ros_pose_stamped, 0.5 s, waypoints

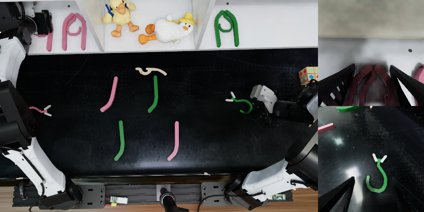R 271 -320 42, 30 62 -73, 89 -46 -3, 67. L 571 361 111, 74 -1 -67, 0 -100 1, 64. Camera 67 -9 891, 24 -2 -97, -2 -100 1
right_pose: {position: {x: 0.2712, y: -0.3204, z: 0.0421}, orientation: {x: -0.798, y: -0.475, z: -0.308, w: 0.204}}
right_gripper: {position: 0.0673}
left_pose: {position: {x: 0.5708, y: 0.3613, z: 0.1114}, orientation: {x: 0.914, y: 0.000, z: 0.405, w: 0.005}}
left_gripper: {position: 0.0645}

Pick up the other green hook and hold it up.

right_pose: {position: {x: 0.2764, y: -0.3217, z: 0.0490}, orientation: {x: -0.793, y: -0.472, z: -0.326, w: 0.204}}
right_gripper: {position: 0.0677}
left_pose: {position: {x: 0.5709, y: 0.3639, z: 0.1102}, orientation: {x: 0.914, y: 0.003, z: 0.406, w: 0.002}}
left_gripper: {position: 0.0629}
